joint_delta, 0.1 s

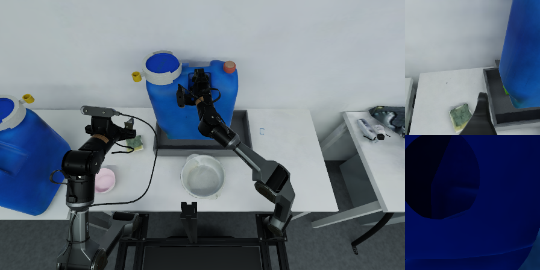R joints 51 108 -115 -78 41 -20, 451 27 455, 99 16 0, 0 1 100, 16. L joints -5 54 -83 0 63 1, 258 274 427, 88 -7 -48, -10 -99 -4, 67. Camera -129 21 996, 51 -2 -86, 0 -100 2

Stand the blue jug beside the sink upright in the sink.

R515523521441540576484 L500500500500500500499
